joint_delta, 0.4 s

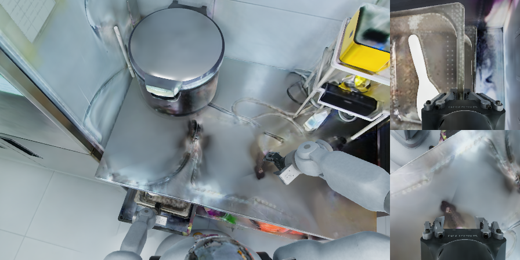R joints -84 -53 26 128 26 8 -26, 353 -271 750, 21 17 -96, 74 61 27, 63. L joints 78 -73 -9 -60 72 -4 25, 289 206 173, 32 -17 -93, -90 25 -35, 12. Camera 65 41 1821, 39 -2 -92, -3 -100 1

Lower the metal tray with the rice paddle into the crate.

R500500500500500500500501 L497520523521474498478488
